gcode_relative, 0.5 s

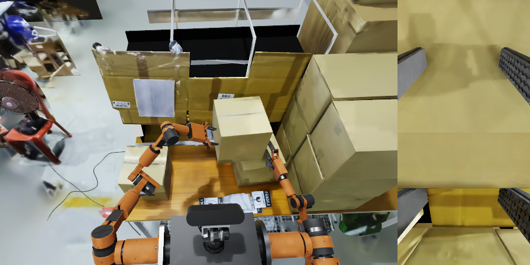R 523 -333 393, 98 21 -1, 1 -1 100, 73. L 560 -64 438, 22 -73 -64, 97 8 25, 73. Camera -146 42 1503, 57 -1 -82, -4 -100 -1

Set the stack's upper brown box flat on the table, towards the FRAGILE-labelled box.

T1 G91 G1 X-0.7 Y106.1 Z1.0 A0.3 B-0.1 C5.1 S72.6
T2 G91 G1 X-0.8 Y106.0 Z1.2 A4.4 B0.4 C0.7 S72.4
